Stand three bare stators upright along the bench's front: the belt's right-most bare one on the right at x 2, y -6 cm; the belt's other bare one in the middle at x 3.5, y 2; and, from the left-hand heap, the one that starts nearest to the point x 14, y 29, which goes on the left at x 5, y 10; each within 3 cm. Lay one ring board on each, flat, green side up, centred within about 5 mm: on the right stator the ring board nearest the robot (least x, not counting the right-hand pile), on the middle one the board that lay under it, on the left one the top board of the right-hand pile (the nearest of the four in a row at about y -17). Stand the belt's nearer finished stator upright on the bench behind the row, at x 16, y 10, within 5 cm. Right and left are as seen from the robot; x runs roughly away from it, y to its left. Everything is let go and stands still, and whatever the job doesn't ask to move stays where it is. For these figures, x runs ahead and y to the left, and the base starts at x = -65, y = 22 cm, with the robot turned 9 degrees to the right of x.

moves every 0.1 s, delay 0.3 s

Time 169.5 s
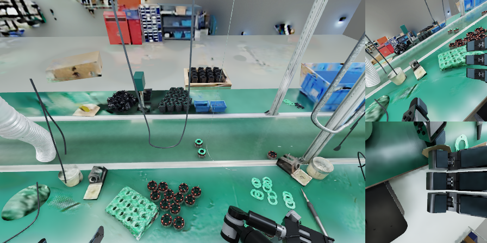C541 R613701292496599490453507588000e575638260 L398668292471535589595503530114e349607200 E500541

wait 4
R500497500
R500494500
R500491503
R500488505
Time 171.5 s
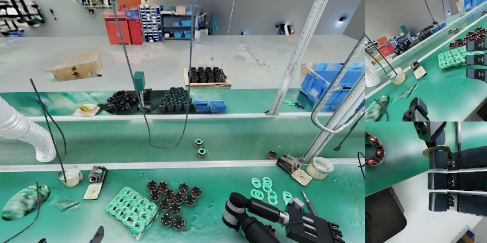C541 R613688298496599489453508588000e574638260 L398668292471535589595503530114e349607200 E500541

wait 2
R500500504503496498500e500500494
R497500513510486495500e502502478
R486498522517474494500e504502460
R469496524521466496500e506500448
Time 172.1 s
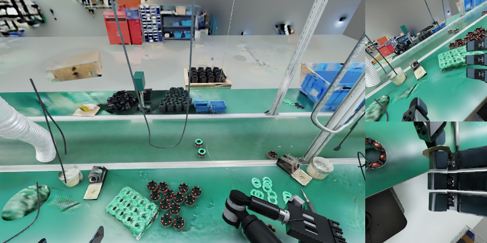C541 R613686300497600491452507588000e574638259 L398668292471535589595503530114e349607200 E500541

R452494520522465500500e507497446
R447492512518470503500e506494455
R462494504511481503500e504495472
R485498500503493502500e502498489
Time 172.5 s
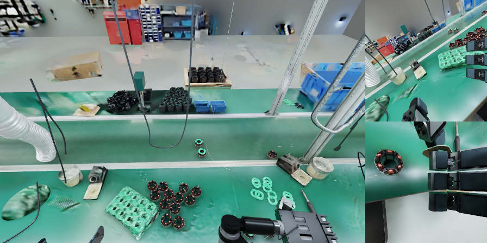C541 R604685310502598519422489562000e576638244 L398668292471535589595503530114e349607200 E500541

R497500500
R500500500
hold
hold
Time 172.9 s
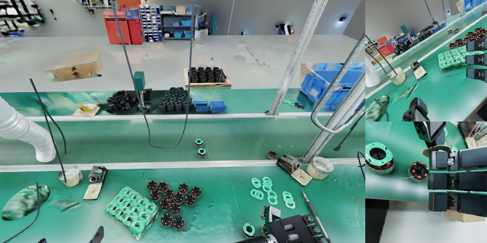C541 R591683311492595531410479540000e577637233 L398668292471535589595503530114e349607200 E500541

R498503500
R497506500
R496507500
R497506500
R497505500e503504508
R497505500e504504508
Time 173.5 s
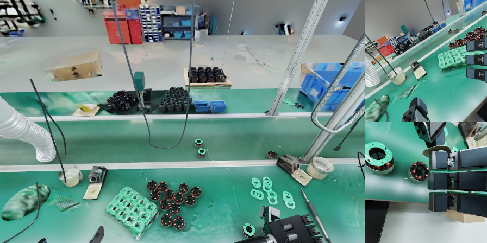C541 R591684312492595531410479539000e577637234 L398668292471535589595503530114e349607200 E500541

R498504501
R499504500
R498503500
R498503500
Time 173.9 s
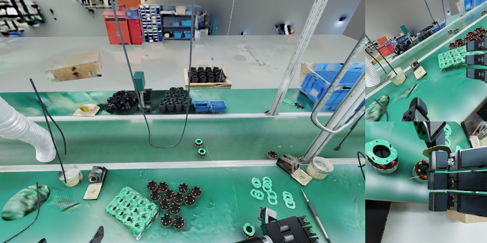C541 R589687311491595531411479539000e577638236 L398668292471535589595503530114e349607200 E500541

R498503500
R499503500e503503506
R499502500e504504507
R500502501
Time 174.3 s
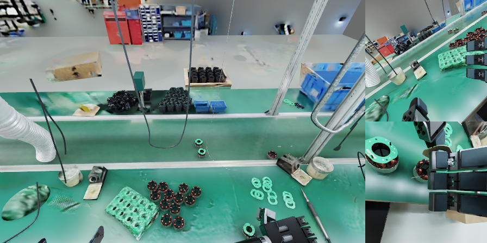C541 R589688312492595531410479539000e577638237 L398668292471535589595503530114e349607200 E500541

R500502501
R500502500
R500502500
R500502500
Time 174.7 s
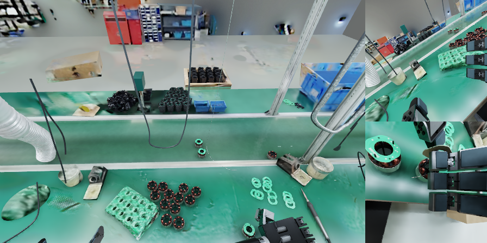C541 R588689312492595531411479540000e577639239 L398668292471535589595503530114e349607200 E500541

R500502500
R500502500
R500502500e504503505
R500502500e504503505
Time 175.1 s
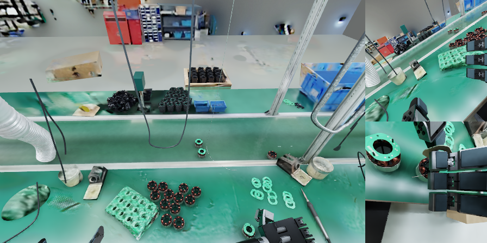C541 R588690312492595531410479539000e577639239 L398668292471535589595503530114e349607200 E500541

R501502500
hold
hold
hold
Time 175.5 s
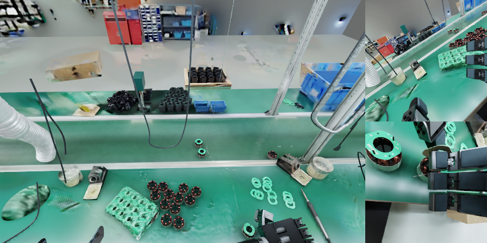C541 R588691312491595531411479539000e578639240 L398668292471535589595503530114e349607200 E500541

hold
R501499499501500500517
R501499498501500500517
R501499497500500500506
R501499498
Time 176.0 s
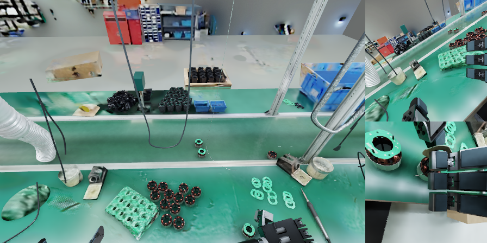C541 R588691312492595531411479539005e578639240 L398668292471535589595503530114e349607200 E500541

R501499498
R500500500
R500500500
hold
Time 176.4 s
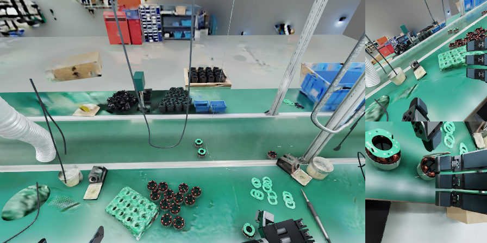C541 R588691311492594532411479539018e578639240 L398668292471535589595503530114e349607200 E500541

hold
R501499499499500500515
R501499498498500499515
R501499498498500499500
R501499497498500499500
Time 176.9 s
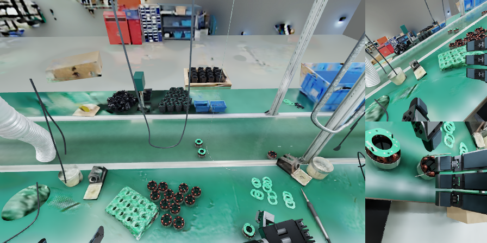C541 R589691311492595531411479540023e579639240 L398668292471535589595503530114e349607200 E500541

R502499497497500499500
R502499497
R501499498498500499500
R501499498497500499500
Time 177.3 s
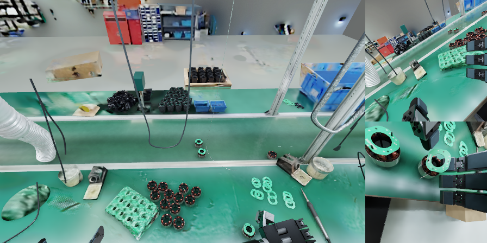C541 R589691310493596528410482540032e579639240 L398668292471535589595503530114e349607200 E500541

R501499498
R501499497498500499500
R501499497497500499500
hold
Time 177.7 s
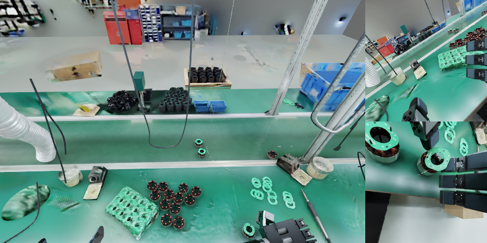C541 R589691309494597525410484541032e579639239 L398668292471535589595503530114e349607200 E500541

Re503502503
Re503502503
hold
hold
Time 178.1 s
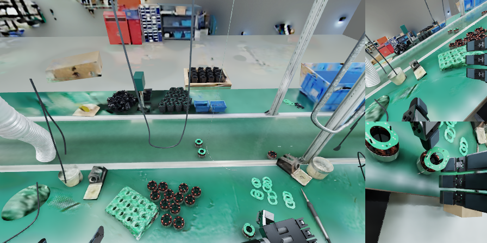C541 R590691308495597523410486541032e579640239 L398668292471535589595503530114e349607200 E500541

hold
hold
hold
R501500499495500498512
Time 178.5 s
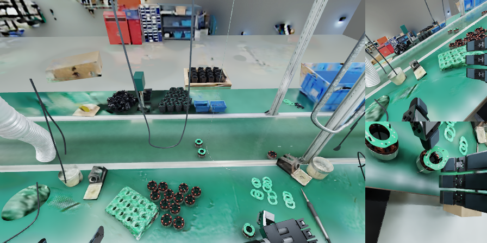C541 R590691308495597522410486541032e580640240 L398668292471535589595503530114e349607200 E500541

R502501499490500497512
R502501500488501496500
R502500500488501496500
R500499501494500498500
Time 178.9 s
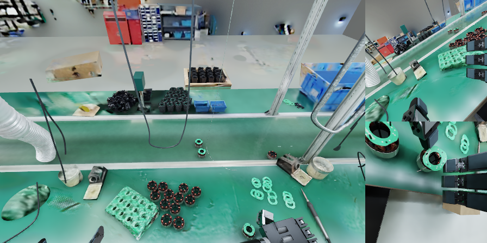C541 R590691307497599517410490542043e580640241 L398668292471535589595503530114e349607200 E500541

hold
hold
hold
hold
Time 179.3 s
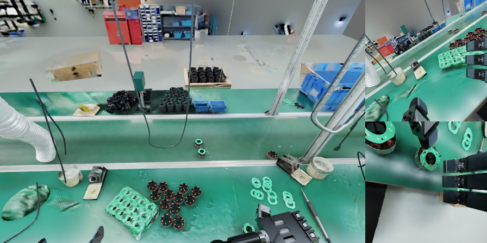C541 R591691308501600504410499543044e578640244 L398668292471535589595503530114e349607200 E500541

R502499499495500498516
R503497498490500497516
R501497500494500498500
hold
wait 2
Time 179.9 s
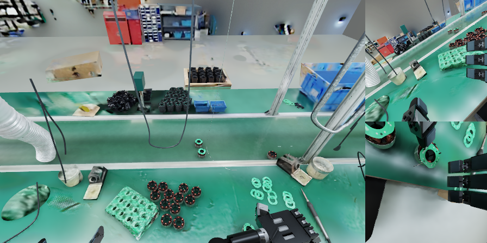C541 R591690307504600495410506543060e578640245 L398668292471535589595503530114e349607200 E500541

R500496500
R500493500
R498491501
R494489503
R496493503
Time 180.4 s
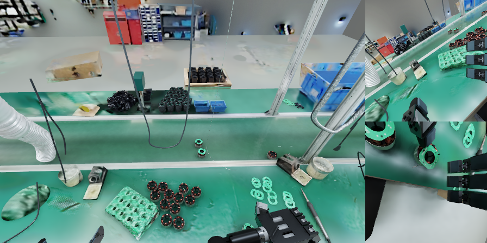C541 R591689307504600495410506543059e578640245 L398668292471535589595503530114e349607200 E500541

R499497501
hold
hold
hold
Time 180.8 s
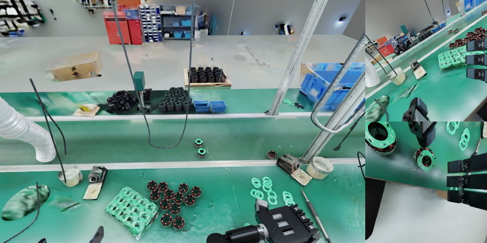C541 R590686308505600495410506543059e578640246 L398668292471535589595503530114e349607200 E500541

R502500495498497499500
R504500489496494498500
R506500487495494497500
R505499491497496498500
R503500493498496498500
R504500492497495498500
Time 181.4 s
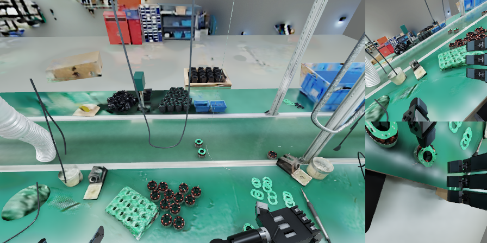C541 R591686305507599491408509538059e580641242 L398668292471535589595503530114e349607200 E500541

R504500491497496498500
R504500492497496498500
R503500493497497499500
R502500496498498499500
